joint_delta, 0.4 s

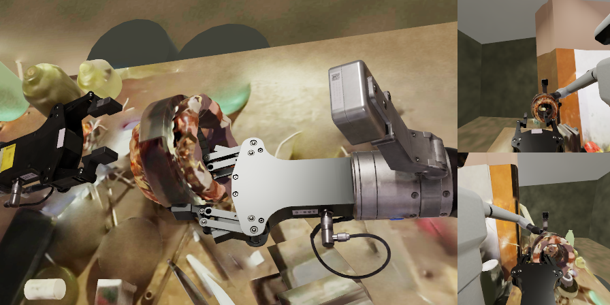R joints 39 50 -59 -97 70 -12 60, 335 2 276, -16 97 19, 99 16 -3, 24. L joints -52 67 79 -97 -84 -30 -54, 395 107 279, 17 -96 24, -98 -17 0, 47. Camera 156 -217 715, 42 36 -83, 16 -93 -33

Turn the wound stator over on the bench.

R482478510495526461508476 L543477475502495470509499
